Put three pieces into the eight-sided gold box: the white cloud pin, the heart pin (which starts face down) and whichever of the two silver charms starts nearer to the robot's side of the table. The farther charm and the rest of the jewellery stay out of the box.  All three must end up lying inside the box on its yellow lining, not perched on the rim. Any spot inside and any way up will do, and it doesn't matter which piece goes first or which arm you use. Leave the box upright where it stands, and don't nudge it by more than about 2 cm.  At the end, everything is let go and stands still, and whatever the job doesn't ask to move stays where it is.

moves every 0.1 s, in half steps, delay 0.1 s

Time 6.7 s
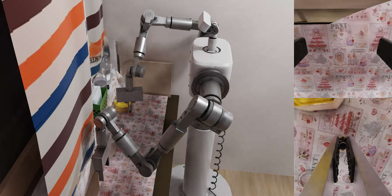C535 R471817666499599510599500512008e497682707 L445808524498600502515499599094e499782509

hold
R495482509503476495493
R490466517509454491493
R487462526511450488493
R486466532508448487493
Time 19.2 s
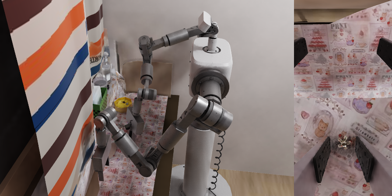C535 R475827608484598493462500593032e498722685 L445808524498600502515499599094e499782509

R500502500502500500468
R502500500500500500486
R500500500500500500487
R500500500500500500487
hold
R500488500
R500476500
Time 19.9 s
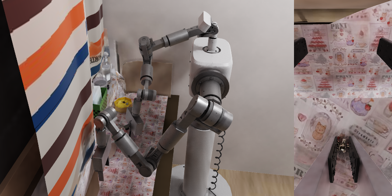C535 R474827608484598494462499593014e498722685 L445808524498600502515499599094e499782509

R498454500e496492513
R498440500e494484515
R498462500
R498488500
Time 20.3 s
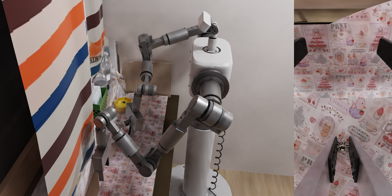C535 R474818607483598494462499593014e498720686 L445808524498600502515499599094e499782509

hold
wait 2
R497496523502506498490
R490492544503510494490
R483486569507516491490
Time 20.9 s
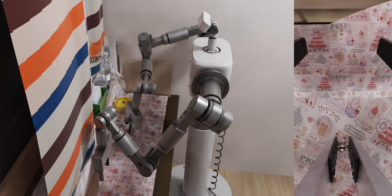C535 R474817611485599495465499594014e497718689 L445808524498600502515499599094e499782509

R480482586509520491490
R476478602511522490490
R474476615513524490490
R474476617513526490490
